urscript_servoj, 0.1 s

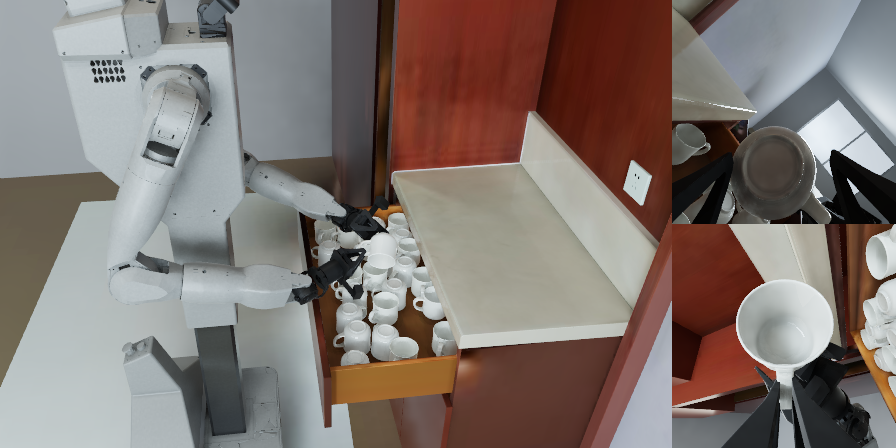R joints 26 -9 2 103 -117 -32 8, 451 -140 264, 85 51 10, -13 40 -91, 9. L joints 5 18 -35 -83 66 10 41, 519 -84 281, 42 -88 22, -63 -11 77, 80. Torso joints -42. Base. Camera 200 -1549 1342, 10 82 -56, 99 -12 0
servoj([0.4572, -0.1584, 0.0385, 1.8031, -2.0431, -0.5667, 0.1400]) # right
rq_move(229) # right
servoj([0.0891, 0.3102, -0.6173, -1.4446, 1.1501, 0.1756, 0.7093]) # left
rq_move(28) # left
set_torso([-0.042])
set_base([0.000, 0.000, 0.0000])

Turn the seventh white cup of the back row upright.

servoj([0.4572, -0.1584, 0.0385, 1.7993, -2.0431, -0.5678, 0.1284]) # right
rq_move(255) # right
servoj([0.0853, 0.3182, -0.6077, -1.4554, 1.1592, 0.1768, 0.7158]) # left
rq_move(27) # left
set_base([0.000, 0.000, -0.0002])
